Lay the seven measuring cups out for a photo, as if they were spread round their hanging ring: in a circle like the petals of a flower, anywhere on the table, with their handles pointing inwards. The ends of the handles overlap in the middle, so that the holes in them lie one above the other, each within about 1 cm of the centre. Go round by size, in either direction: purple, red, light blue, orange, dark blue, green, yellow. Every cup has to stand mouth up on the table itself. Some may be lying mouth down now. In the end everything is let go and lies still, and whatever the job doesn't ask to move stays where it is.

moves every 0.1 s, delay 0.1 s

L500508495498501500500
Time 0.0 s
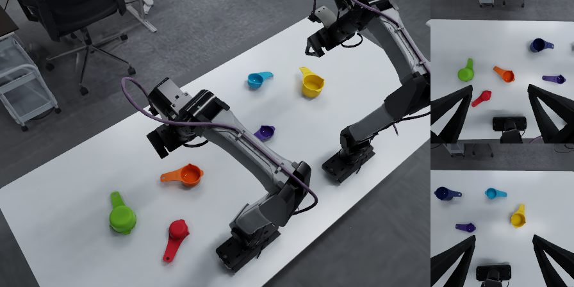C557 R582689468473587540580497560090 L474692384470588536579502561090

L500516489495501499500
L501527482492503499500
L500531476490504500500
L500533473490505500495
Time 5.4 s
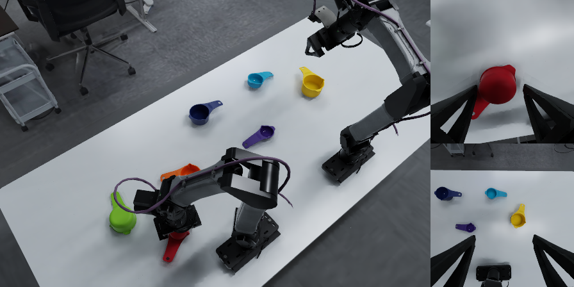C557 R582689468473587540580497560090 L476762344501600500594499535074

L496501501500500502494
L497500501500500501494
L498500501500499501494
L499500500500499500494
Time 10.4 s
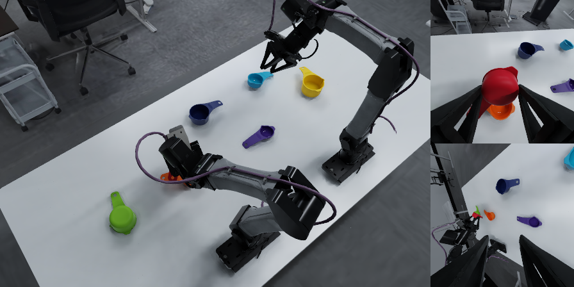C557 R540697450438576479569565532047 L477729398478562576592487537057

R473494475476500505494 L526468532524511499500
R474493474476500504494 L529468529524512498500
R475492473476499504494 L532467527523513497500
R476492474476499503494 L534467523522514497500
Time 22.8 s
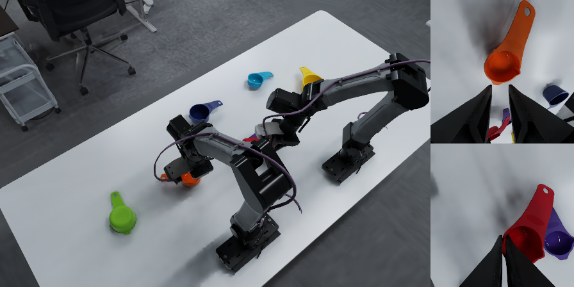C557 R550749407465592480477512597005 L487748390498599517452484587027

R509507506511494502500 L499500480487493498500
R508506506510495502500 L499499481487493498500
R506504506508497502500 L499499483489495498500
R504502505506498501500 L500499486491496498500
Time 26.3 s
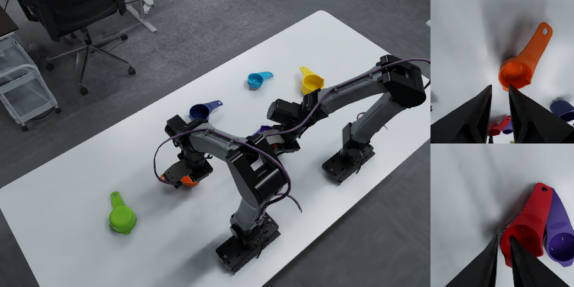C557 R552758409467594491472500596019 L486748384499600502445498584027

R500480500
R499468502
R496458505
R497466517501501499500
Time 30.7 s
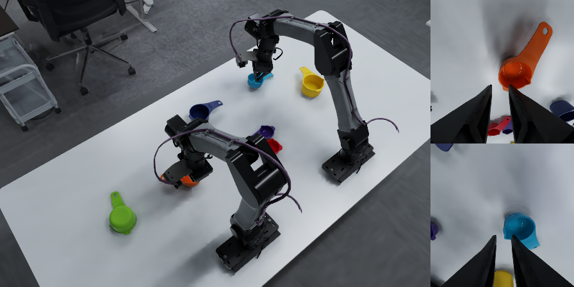C557 R542747487486599492500508600023 L486748384499600502445498584027

R498499499
hold
hold
hold
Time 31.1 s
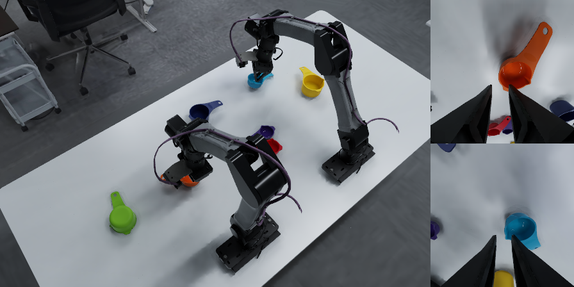C557 R542747487485599491499509600023 L486748384499600502445498584027

hold
R501509500
R503518500
R503525500
R503528500
R500523502
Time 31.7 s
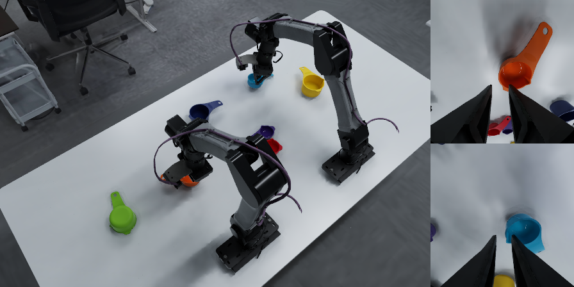C557 R543751486486599491499509600023 L486748384499600502445498584027

R500519502
R500513502
R500509501
R501507500500500501495
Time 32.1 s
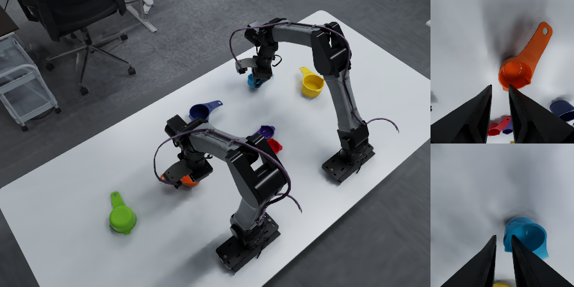C557 R542755487485599492499508600023 L486748384499600502445498584027

R502507499500500500495
R503507498499500500494
R503506498500500500494
R502504499500500500494
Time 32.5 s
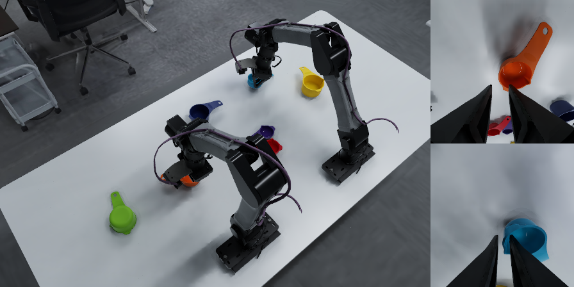C557 R542756487484598492499508600016 L486748384499600502445498584027

R501502500500500500495
R499498501501500500495
R500499501500500500495
R500498501500500500495
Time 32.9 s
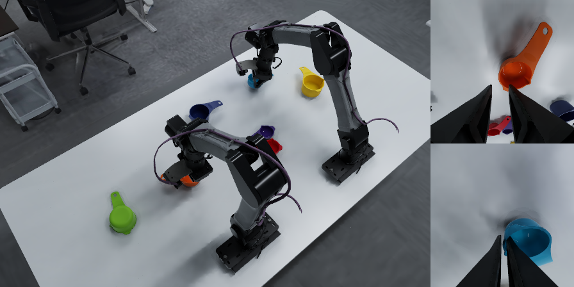C557 R543757486485598491499509600006 L486748384499600502445498584027

hold
hold
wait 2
R499492500500500500507
R500486500
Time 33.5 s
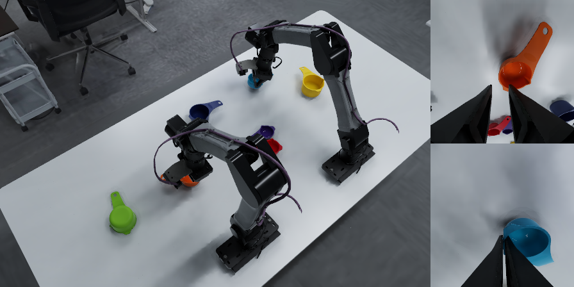C557 R543757486485598491499509600003 L486748384499600502445498584027

R500476500
R500469499
R501465498
R502464497
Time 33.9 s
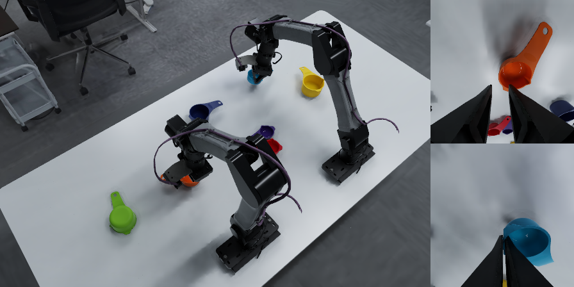C557 R542751488484598492499508600003 L486748384499600502445498584027

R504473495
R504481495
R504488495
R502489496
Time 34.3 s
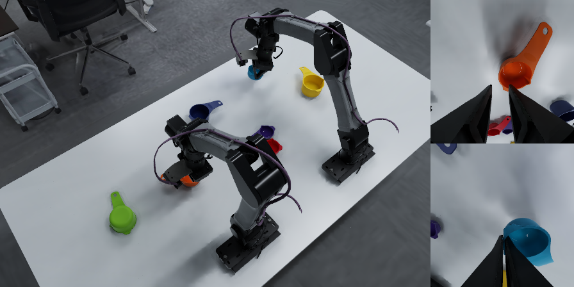C557 R542746487485598490499510600003 L486748384499600502445498584027

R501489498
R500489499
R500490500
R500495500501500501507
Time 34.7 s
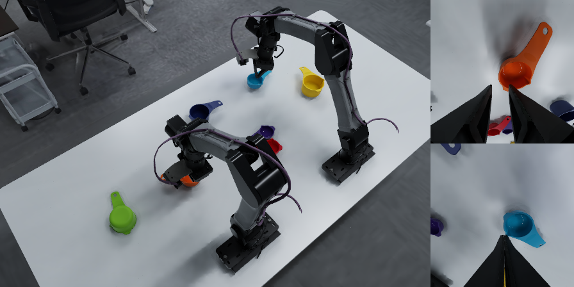C557 R543744487485598491499509600000 L486748384499600502445498584027

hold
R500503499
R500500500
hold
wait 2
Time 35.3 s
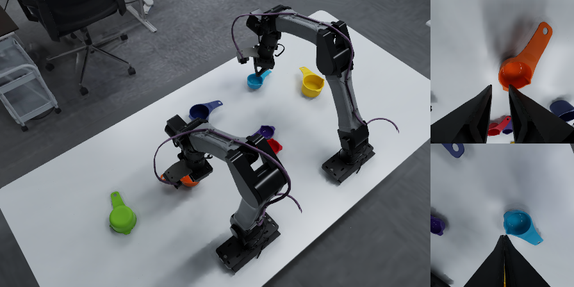C557 R543742487485598491499509600000 L486748384499600502445498584027

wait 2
R499505501503496497526
R500509501506493495526
R501511501507491493515
R501514501508491492500
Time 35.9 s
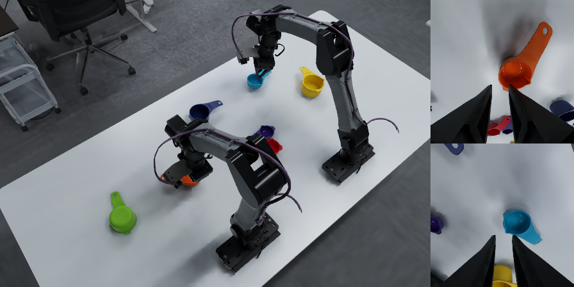C557 R543743487486599493497507600026 L486748384499600502445498584027

R501515500508490491500
R502517500508490491500
R503516501508490491500
R503514501507493492500
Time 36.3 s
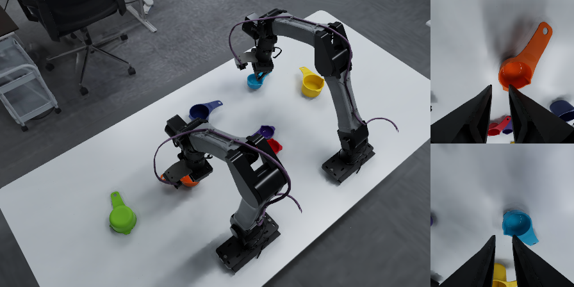C557 R543745486493600498488501599026 L486748384499600502445498584027

R503510502505495494500
R502508502504497496500
R502507501502498497500
R502507500502499497500
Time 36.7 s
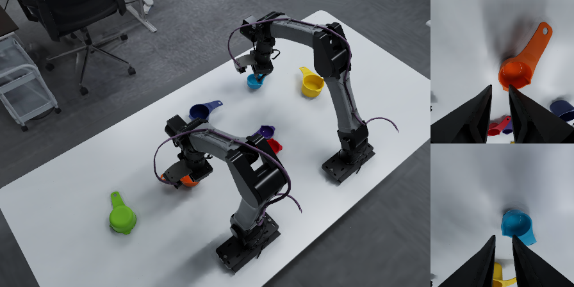C557 R543747487496600501484498599026 L486748384499600502445498584027

R502507500502499497500
R501506499
R500504499
hold
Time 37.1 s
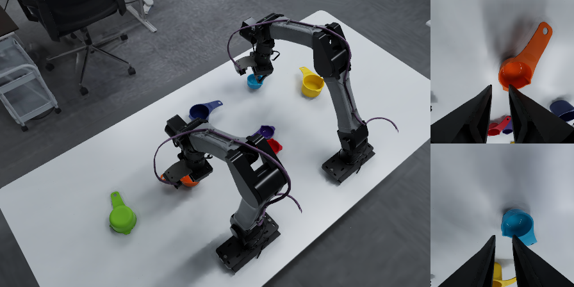C557 R544748487498600502483497598026 L486748384499600502445498584027

hold
hold
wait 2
R501509499499500501500
R501518498499501502500
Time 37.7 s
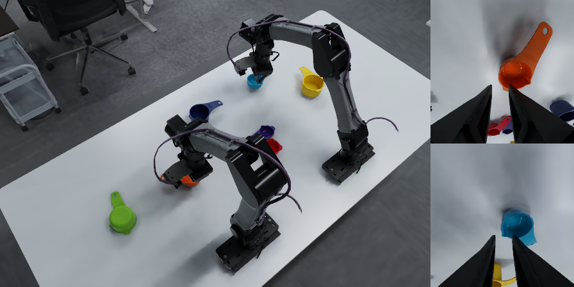C557 R544749487499600503482497598026 L486748384499600502445498584027

R500523498
R497522501
R494515505501501503500
R495513504
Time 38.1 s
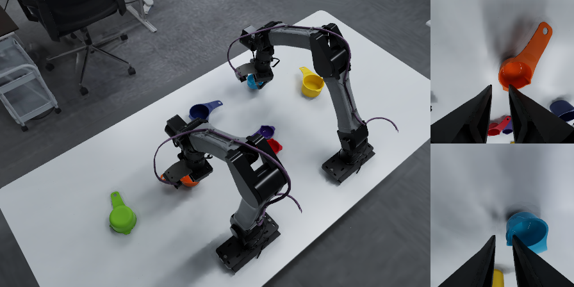C557 R545755485499600502482498598026 L486748384499600502445498584027

R496511503
R498511500
R499509500498501501495
R500509499497501500495
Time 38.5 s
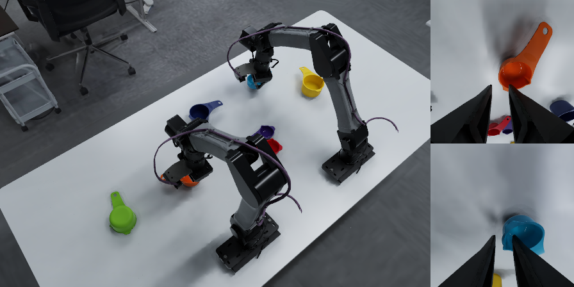C557 R544756487497600504482495598025 L486748384499600502445498584027

R500509498497501500494
R500508498497501500494
R500508498497500500494
R500505499498500500494
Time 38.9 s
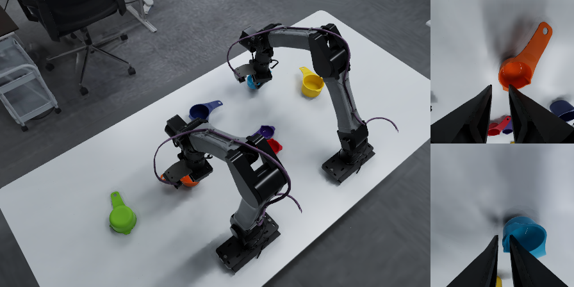C557 R544757486497600503482496598016 L486748384499600502445498584027

R499502499499500500494
R499500500500500501495
R499499501500500501495
R499499501500500500495
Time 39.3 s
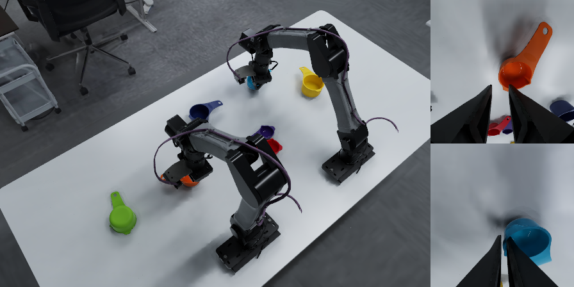C557 R544759486497600502482498598006 L486748384499600502445498584027

hold
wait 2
R500499501500500500507
R500492501
R501486501
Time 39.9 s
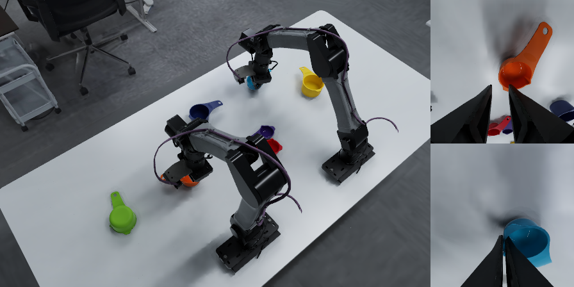C557 R544759486497600502482498598003 L486748384499600502445498584027

R501476500
R501468499
R502463499
R502461498
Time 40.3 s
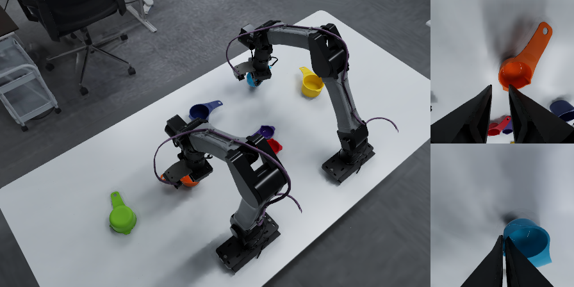C557 R543753487497600501482498598003 L486748384499600502445498584027

R504470497
R505479496
R504485496
R502485498
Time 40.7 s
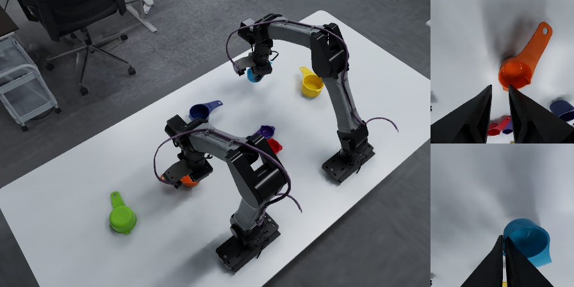C557 R543749486499600500482500598003 L486748384499600502445498584027

R501485500502500502500
R500485501503500502500
R500488501503500502500
R500494501
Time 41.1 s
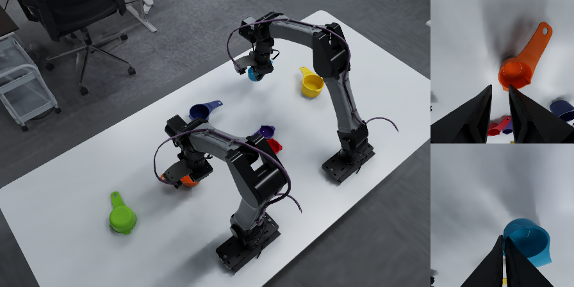C557 R544746486498600501482499598003 L486748384499600502445498584027

hold
R501505500
R501505500
R501505500
R501505500
R501505500
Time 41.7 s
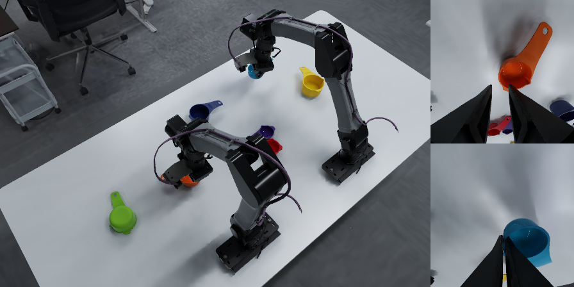C557 R543744486497600502482497598003 L486748384499600502445498584027

R500504500
R500503501
R500503501
R500503501
R501503492499496499500
R502503482499493499500
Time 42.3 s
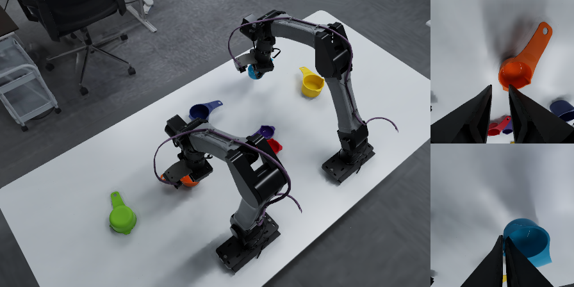C557 R544744486497600502482497598003 L486748384499600502445498584027

R503502469499487499500
R501494462501482501500
R496485460503479504500
R495484461504478505500
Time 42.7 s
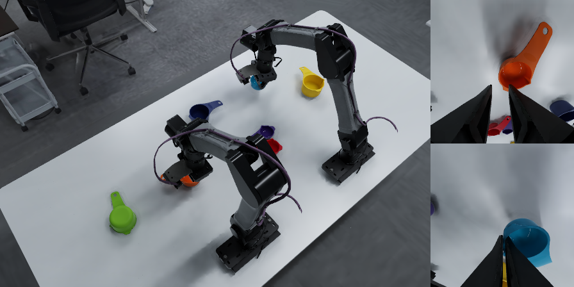C557 R547749476501600497472503596003 L486748384499600502445498584027

R496488462503478504500
R497492461502478503500
R498493460502478503500
R498493459501479503500
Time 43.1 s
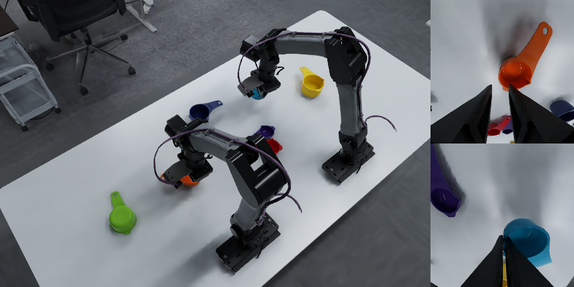C557 R547747462500600499452501588003 L486748384499600502445498584027

R499492459501479503500
R498492459501479503500
R499493458501479503500
R500494457501479503500
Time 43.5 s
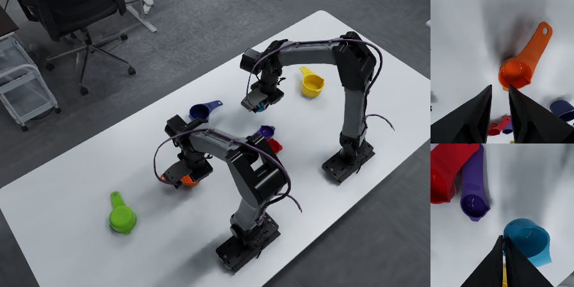C557 R547747448500600499434501575003 L486748384499600502445498584027

R500494458500479503500
R500494458500479502500
R500495458500479502500
R501495457500479502500
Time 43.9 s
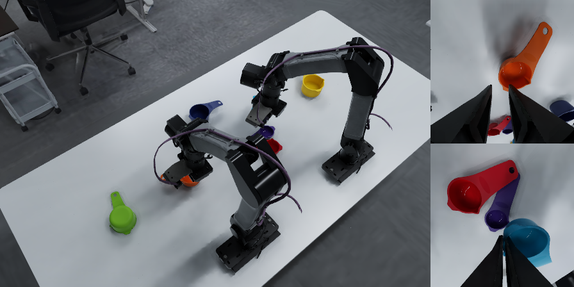C557 R547747435500600499420501559003 L486748384499600502445498584027

R503496457499479502500
R503495457499480502500
R503496457499480502500
R503497456499480501500
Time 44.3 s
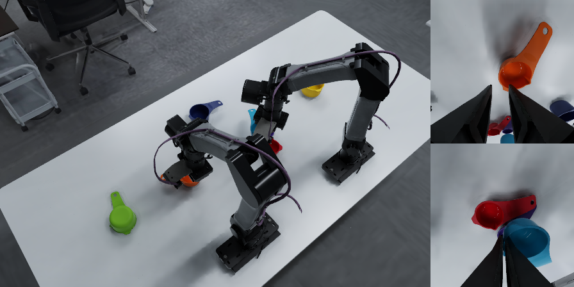C557 R548747421500600499408501540003 L486748384499600502445498584027

R502497470499486501500
R502500474499488501500
R502501476499489501500
R503502474499488501500
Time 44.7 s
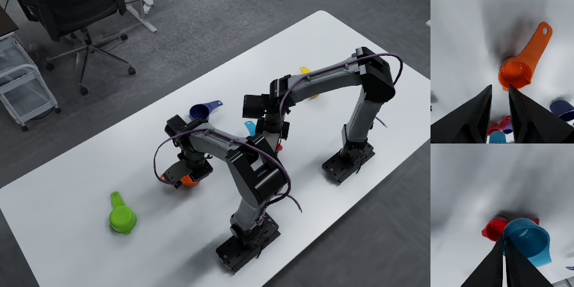C557 R549748411501600499403501525003 L486748384499600502445498584027

R501499480499491502500
R501502485499494502500
R501503488499495502500
R501504487499494501500
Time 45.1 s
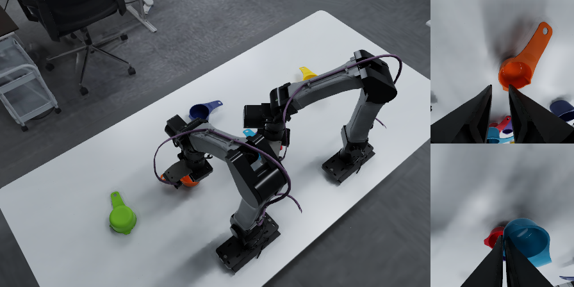C557 R549749405501600499401501517003 L486748384499600502445498584027

R501503488499495501500
R500504490499495501500
R501505490499496501500
R502506490499496500500
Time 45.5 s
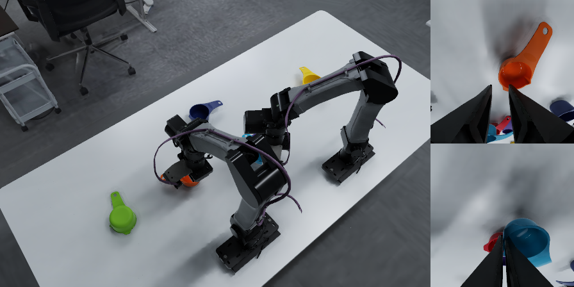C557 R549751402500600499401500513003 L486748384499600502445498584027

R501505491499496500500
R501504493499497500500
R502503495
R503503496
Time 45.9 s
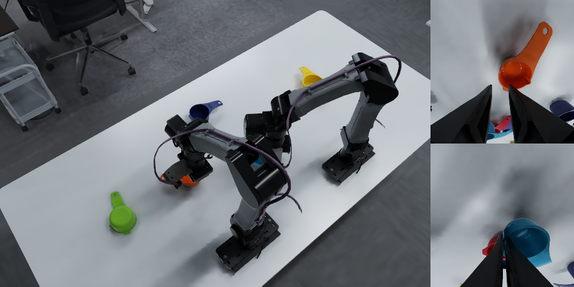C557 R549752401499600499401499510003 L486748384499600502445498584027

R503502496
R502501496
R503501496
R503501497
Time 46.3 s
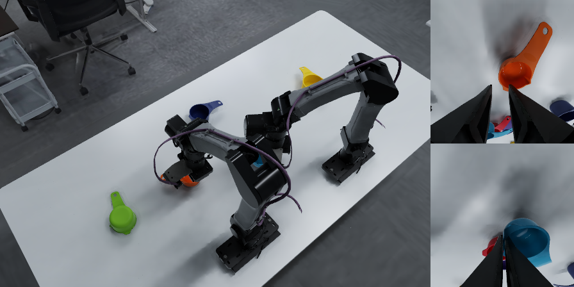C557 R549752400499600499401499510003 L486748384499600502445498584027

R502501498
R502501498
R501500499
R501500499
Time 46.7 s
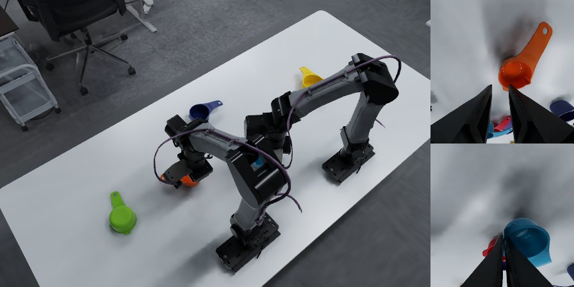C557 R549752400499600499400499509003 L486748384499600502445498584027

hold
hold
hold
hold
hold
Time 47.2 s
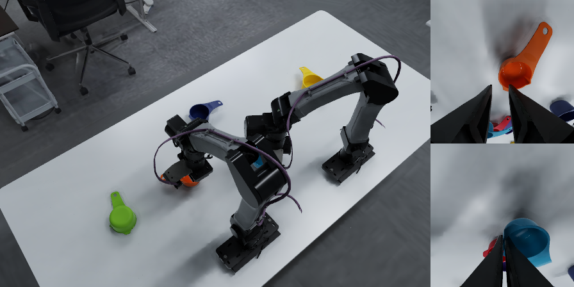C557 R549752400500600498400500509003 L486748384499600502445498584027

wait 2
R499506501 L500509499
R500512501 L499518498
R500515501 L500526498
R499516501 L500529498
R496512501 L498523500
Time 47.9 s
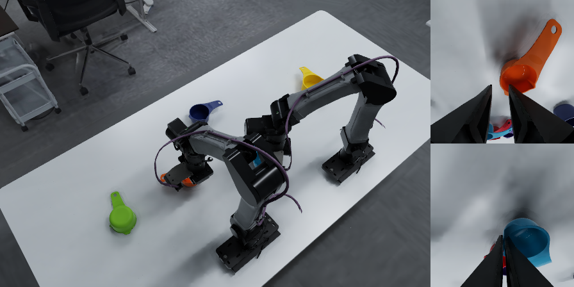C557 R551756400502600498400502509003 L487753383500600501445499584027

R495510500500500503500 L497517502
R496506500 L497510502
R496504501 L498508500
R497502501 L499506499499500500495
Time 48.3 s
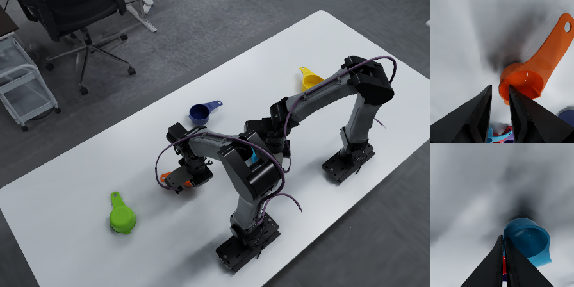C557 R550758400501600498400501509003 L486757384499600502445498584027

R497502501 L500506498499500499495
R498502501 L501505497499500499494
R499502501 L500503498499500500494
L500503498499500500494
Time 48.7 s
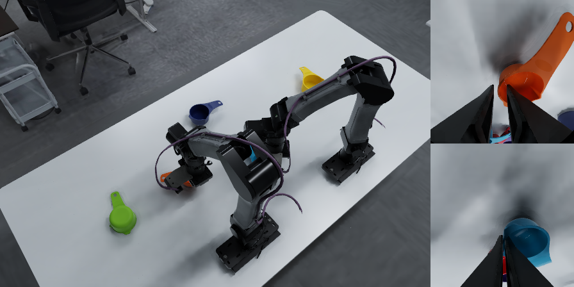C557 R550758400500600498400500508003 L486757384499600502445498584019

L501502498499500500494
L501502497499500500494
L500501498499500500495
L499500499500500500495
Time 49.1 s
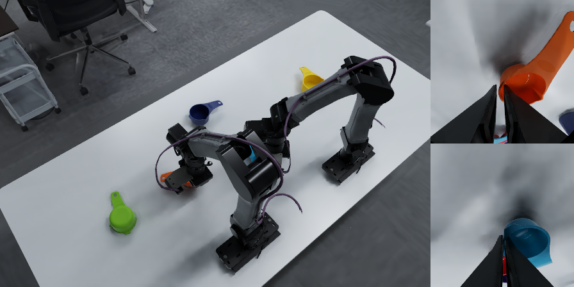C557 R550758400500600498400500508003 L486758384499600502445498584010

L499500499500500500495
L499500500500500500495
hold
hold
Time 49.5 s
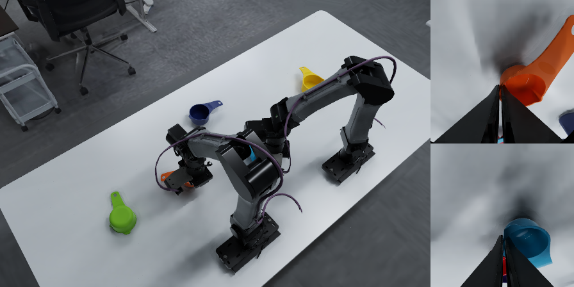C557 R550759400500600498400500508003 L486758383499600502445498584003

hold
L500500500500500500507
R500500500500500500516 L500493500
R500500500500500500516 L500487500
R499492500500500500510 L500476500
R498484500 L499465501
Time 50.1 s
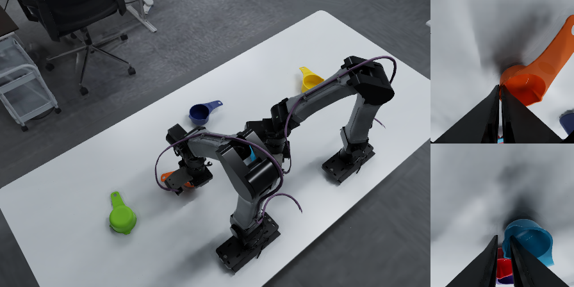C557 R550759400499600498400500508018 L487758383500600501445500584003

R498473500 L498458502
R497462500 L500458500
R497462500 L503471497
R499468500 L504483495
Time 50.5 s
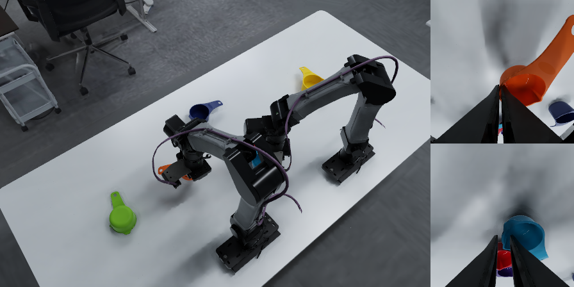C557 R549754400499600498400500508019 L485748385499600502445497584003

R503476500 L504490496
R503481500 L502491498
R501480500 L500491500
R499479500 L499491501
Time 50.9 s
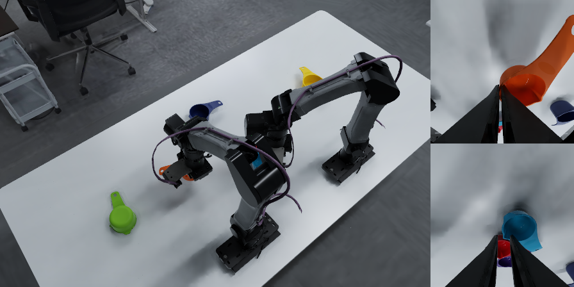C557 R550750400501600498400501508019 L486747383501600500445500584003

R498478500 L499491502
R498481500 L499493502
R498484500 L499497501
R499487500
